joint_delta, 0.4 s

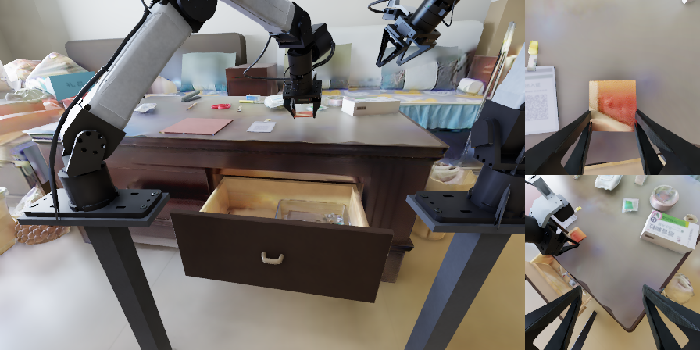R joints -5 88 77 -50 -23 -34, 376 -274 195, 48 36 -80, 58 -81 -2, 82. L joints -46 136 116 -45 -12 -31, 418 -66 54, 44 -14 -89, -21 -98 5, 56. Camera -315 8 225, 89 7 -46, 6 -100 -3

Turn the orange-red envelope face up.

R493495497477514486501 L499529481500488497496
